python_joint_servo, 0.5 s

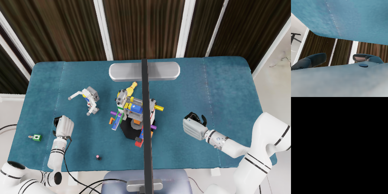R joints 65 -47 -35 -119 -87 75 -89, 394 -251 258, 72 -34 -60, 24 94 -24, 49, tips -11 92 128, -26 131 150, -24 69 86, -40 74 74, -55 78 62. L joints -34 -76 2 -89 56 72 85, 444 421 125, 40 64 -66, 86 -50 4, 57, tips -11 86 131, 2 136 152, 10 72 83, 28 75 80, 45 79 71. Camera -43 0 1238, 49 -2 -87, -6 -100 -1
right.servo_j([1.127, -0.814, -0.604, -2.078, -1.526, 1.306, -1.556])
right.gripper.move(0.049)
right.move_thumb(-0.011, 0.092, 0.128)
right.move_index(-0.026, 0.131, 0.150)
right.move_middle(-0.024, 0.069, 0.086)
right.move_ring(-0.040, 0.074, 0.074)
right.move_little(-0.055, 0.078, 0.062)
left.servo_j([-0.593, -1.326, 0.031, -1.550, 0.980, 1.259, 1.476])
left.gripper.move(0.057)
left.move_thumb(-0.011, 0.086, 0.131)
left.move_index(0.002, 0.136, 0.152)
left.move_middle(0.010, 0.072, 0.083)
left.move_ring(0.028, 0.075, 0.080)
left.move_little(0.045, 0.079, 0.071)

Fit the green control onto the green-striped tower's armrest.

right.gripper.move(0.055)
right.move_index(-0.026, 0.130, 0.150)
left.servo_j([-0.545, -1.429, 0.008, -1.342, 0.867, 1.205, 1.399])
left.gripper.move(0.055)
